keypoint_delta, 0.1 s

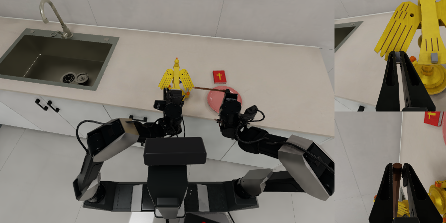R 227 614 440, 17 19 97, -4 98 -19, 11. L -20 630 466, -16 4 99, 95 27 14, 7. Camera 798, -2 87 50, 100 2 0

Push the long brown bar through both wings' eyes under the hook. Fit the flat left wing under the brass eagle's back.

R500500500500510498501489502 L487499502511502499523509504
